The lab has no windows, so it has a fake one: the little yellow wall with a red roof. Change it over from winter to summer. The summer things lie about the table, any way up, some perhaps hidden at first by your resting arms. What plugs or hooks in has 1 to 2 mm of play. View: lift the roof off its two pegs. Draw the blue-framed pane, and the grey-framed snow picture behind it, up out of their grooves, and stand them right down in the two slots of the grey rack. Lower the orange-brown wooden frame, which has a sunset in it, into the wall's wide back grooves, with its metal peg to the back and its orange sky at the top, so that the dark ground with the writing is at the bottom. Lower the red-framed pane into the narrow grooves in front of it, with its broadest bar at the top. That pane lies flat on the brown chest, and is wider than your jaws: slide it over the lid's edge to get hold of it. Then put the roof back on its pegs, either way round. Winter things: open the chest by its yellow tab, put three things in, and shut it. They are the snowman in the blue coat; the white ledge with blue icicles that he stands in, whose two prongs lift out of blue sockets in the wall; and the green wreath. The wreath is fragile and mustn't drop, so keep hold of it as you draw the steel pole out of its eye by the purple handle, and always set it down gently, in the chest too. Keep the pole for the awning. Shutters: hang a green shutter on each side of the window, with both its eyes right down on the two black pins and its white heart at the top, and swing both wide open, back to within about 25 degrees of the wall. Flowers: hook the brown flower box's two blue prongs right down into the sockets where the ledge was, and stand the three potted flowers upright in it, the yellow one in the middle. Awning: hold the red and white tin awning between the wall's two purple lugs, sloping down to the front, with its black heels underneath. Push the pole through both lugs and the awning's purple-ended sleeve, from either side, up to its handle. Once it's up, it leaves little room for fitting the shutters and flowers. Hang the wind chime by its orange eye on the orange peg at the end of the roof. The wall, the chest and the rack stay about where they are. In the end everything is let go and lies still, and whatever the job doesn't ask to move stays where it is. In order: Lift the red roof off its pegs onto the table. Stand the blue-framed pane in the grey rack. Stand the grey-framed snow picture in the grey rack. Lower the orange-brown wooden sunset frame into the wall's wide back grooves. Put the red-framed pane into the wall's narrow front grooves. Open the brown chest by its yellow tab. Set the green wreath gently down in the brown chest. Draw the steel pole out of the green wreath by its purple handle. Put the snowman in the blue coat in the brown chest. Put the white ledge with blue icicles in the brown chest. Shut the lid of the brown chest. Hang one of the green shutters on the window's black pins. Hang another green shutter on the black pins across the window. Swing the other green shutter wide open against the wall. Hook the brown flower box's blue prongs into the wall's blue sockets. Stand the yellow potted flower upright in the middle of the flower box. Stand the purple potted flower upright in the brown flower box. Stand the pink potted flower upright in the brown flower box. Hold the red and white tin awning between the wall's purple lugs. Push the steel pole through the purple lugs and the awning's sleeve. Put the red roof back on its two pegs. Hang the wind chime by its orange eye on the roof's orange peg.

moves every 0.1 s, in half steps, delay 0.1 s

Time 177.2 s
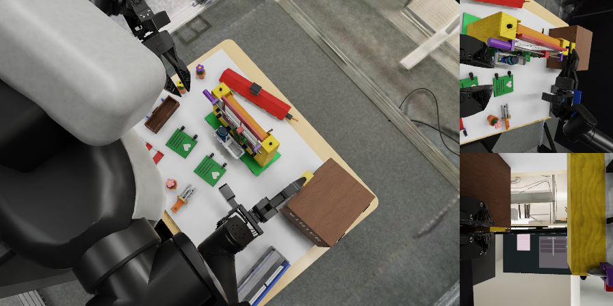C576 R556746294579500561502400498007e497678203 L470726349546560434426485435023e368640380

R504450493523500523494
R507440490526500527494
R511438488526500527494
R513440484526500527494
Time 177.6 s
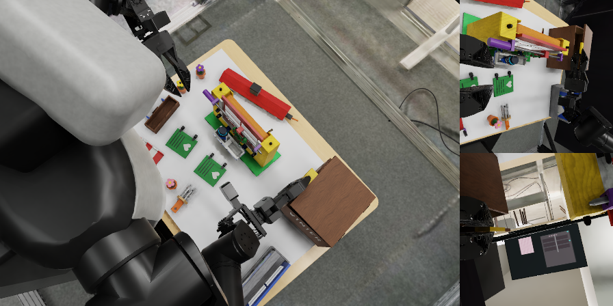C576 R557735293579504561520404480007e501671193 L470726349546560434426485435023e368640380

R518442481527500528494
R519442479527500528494
R521446476526500527494
R523448472526500527494
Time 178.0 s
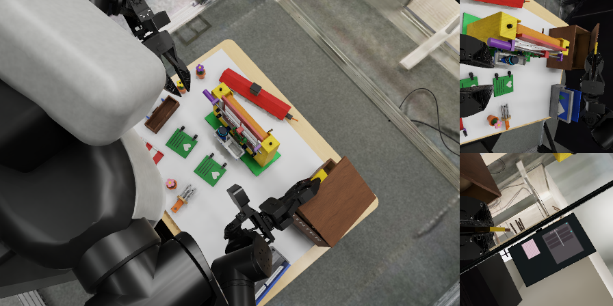C576 R561723289578507563539416461007e506661183 L470726349546560434426485435023e368640380

R527452470526500527494
R528454468524500526494e516446465
R529458467524500526494e516446469
R532460463526500527494
